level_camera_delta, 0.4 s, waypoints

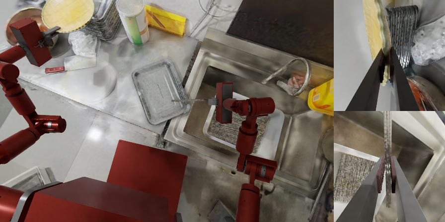R 233 798 239, -2 93 37, -3 -37 93, 9. L -485 652 519, 33 45 83, -15 89 -42, 6. Base. Head 0 40. Camera 871, 0 97 22, 100 0 0

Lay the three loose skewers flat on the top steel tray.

R369500550509480501491 L534507584500474500494 B500500500 E500499
